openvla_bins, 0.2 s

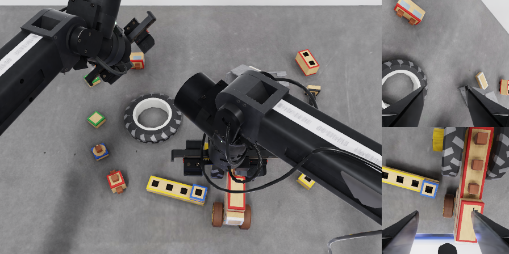R 52 78 603, -4 43 90, 100 1 3, 57. L -104 -142 675, 29 -8 95, 75 -61 -28, 44. Camera 716, 1 -51 -86

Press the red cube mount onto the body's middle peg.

105 127 130 133 122 118 168 128 128 128 128 128 128 132
